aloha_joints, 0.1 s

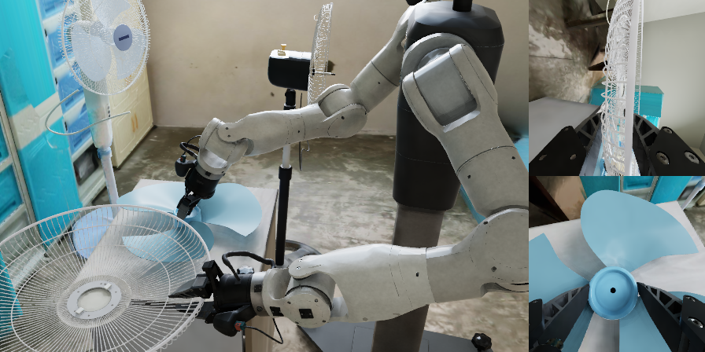R joints -51 -93 50 -55 71 40 -59, 558 -10 63, 46 -3 -89, -12 -99 -3, 70. L joints 128 -38 -102 -102 -142 0 -4, 426 407 172, 95 -5 -30, 30 0 95, 25. Camera 140 1058 845, 17 -84 -51, -98 -20 0
[2.233, -0.663, -1.776, -1.786, -2.479, -0.002, -0.072, 0.31, -0.881, -1.624, 0.871, -0.962, 1.247, 0.706, -1.031, 0.85]

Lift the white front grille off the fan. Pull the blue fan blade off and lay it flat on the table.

[2.233, -0.663, -1.776, -1.786, -2.479, -0.002, -0.072, 0.00, -0.792, -1.694, 0.829, -0.743, 1.206, 0.660, -0.936, 0.37]
